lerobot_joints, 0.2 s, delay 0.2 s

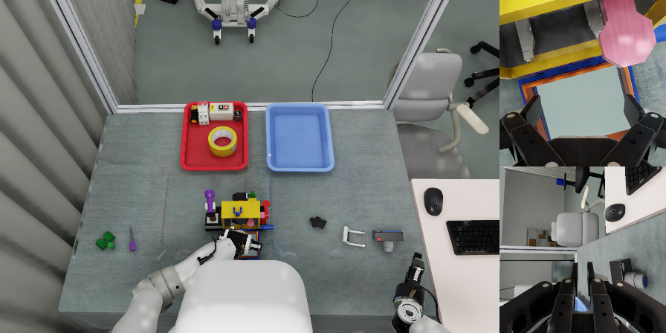R joints 11 -69 44 -100 -64 -34 -48, 317 -519 165, 86 -43 -26, -29 0 -96, 14. L joints -39 2 -66 -72 -51 45 -64, 408 3 39, 34 -6 -94, -23 -97 -3, 88. Camera -14 -23 1292, 49 0 -87, 1 -100 0
{"right_j1.pos": 11.0, "right_j2.pos": -69.3, "right_j3.pos": 44.3, "right_j4.pos": -100.0, "right_j5.pos": -63.8, "right_j6.pos": -34.4, "right_j7.pos": -48.4, "right_grip.pos": 16, "left_j1.pos": -38.6, "left_j2.pos": 2.4, "left_j3.pos": -66.2, "left_j4.pos": -71.8, "left_j5.pos": -50.7, "left_j6.pos": 45.0, "left_j7.pos": -64.2, "left_grip.pos": 99}

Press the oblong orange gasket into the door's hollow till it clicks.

{"right_j1.pos": 11.0, "right_j2.pos": -69.3, "right_j3.pos": 44.3, "right_j4.pos": -100.0, "right_j5.pos": -63.8, "right_j6.pos": -34.4, "right_j7.pos": -48.4, "right_grip.pos": 16, "left_j1.pos": -38.2, "left_j2.pos": 1.9, "left_j3.pos": -66.1, "left_j4.pos": -70.1, "left_j5.pos": -50.6, "left_j6.pos": 44.1, "left_j7.pos": -63.2, "left_grip.pos": 100}
